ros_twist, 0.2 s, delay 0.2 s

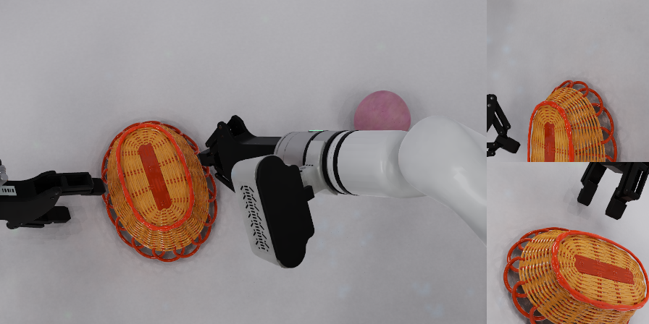R 402 87 52, 24 67 -70, 72 36 59, 0. L 334 225 47, 32 -59 -74, -33 66 -67, 61. Camera 105 10 781, 38 5 -93, 12 -99 0

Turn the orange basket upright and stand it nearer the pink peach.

right_twist: {linear: {x: -0.004, y: 0.000, z: -0.023}, angular: {x: -0.01, y: -0.01, z: 0.02}}
right_gripper: {position: 0.000}
left_twist: {linear: {x: -0.004, y: 0.004, z: -0.003}, angular: {x: 0.05, y: 0.06, z: -0.01}}
left_gripper: {position: 0.062}
